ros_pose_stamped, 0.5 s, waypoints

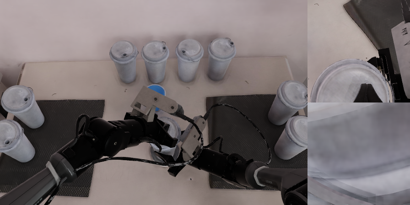R 318 -28 79, 51 77 -39, 83 -56 -2, 69. L 313 -25 197, 39 -53 -75, -61 -76 22, 0. Camera -2 -14 848, 52 2 -86, -1 -100 -3
right_pose: {position: {x: 0.3184, y: -0.0282, z: 0.0787}, orientation: {x: -0.739, y: -0.384, z: -0.485, w: 0.268}}
right_gripper: {position: 0.0689}
left_pose: {position: {x: 0.3133, y: -0.0247, z: 0.1972}, orientation: {x: 0.894, y: -0.277, z: 0.284, w: 0.210}}
left_gripper: {position: 0.0000}

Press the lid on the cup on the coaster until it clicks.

right_pose: {position: {x: 0.3181, y: -0.0282, z: 0.0699}, orientation: {x: -0.737, y: -0.386, z: -0.486, w: 0.267}}
right_gripper: {position: 0.0650}
left_pose: {position: {x: 0.3107, y: -0.0250, z: 0.1682}, orientation: {x: 0.891, y: -0.283, z: 0.285, w: 0.212}}
